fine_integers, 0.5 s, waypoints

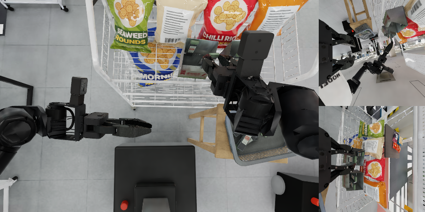R 498 -176 188, 70 0 -72, 0 -100 0, 29. L 293 23 194, -10 -100 1, -27 4 96, 43. Camera 300 6 697, 11 -3 -99, -2 -100 3
49819,-17584,18838,29083,-57,11836,2855,29331,2260,19401,15320,-2868,1413,4253

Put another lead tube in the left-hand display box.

56209,-18304,15784,28456,-1700,12010,1734,29344,2262,19424,15316,-2849,1398,4342
